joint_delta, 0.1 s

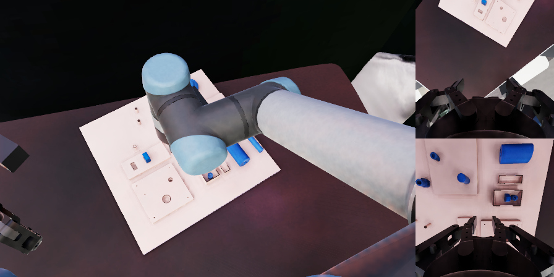R joints -168 -71 112 -131 -90 83, 498 -10 66, 0 1 -100, -95 -32 -1, 33. L joints -204 -116 117 -89 -91 19, 328 248 289, -3 0 -100, -68 -74 2, 85. Camera 154 2 753, 47 -11 -88, -23 -97 0

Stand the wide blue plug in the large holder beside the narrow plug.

R570572401530499570501
